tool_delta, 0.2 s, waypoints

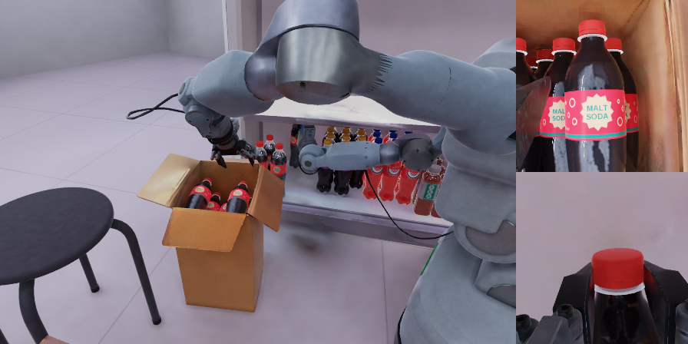R 185 531 1337, -6 -9 99, 100 0 6, 28. L -55 458 801, 21 85 49, 98 -15 -16, 82. Camera 769, 0 51 86, 100 0 0

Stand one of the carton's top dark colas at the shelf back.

R488500500500500500528 L500500499500500500499
